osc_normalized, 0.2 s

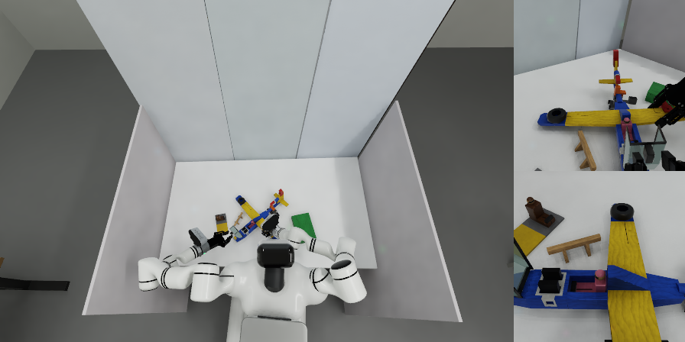R 305 10 68, 37 33 -87, 66 -75 0, 48. L 253 214 139, 51 -71 -49, -74 -65 18, 26. Camera -90 41 1522, 46 2 -89, 0 -100 -2

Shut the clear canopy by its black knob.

[0.000, 0.000, 0.000, 0.000, 0.000, 0.000, 0.88, 0.009, -0.010, -0.006, 0.000, 0.000, 0.000, 0.18]
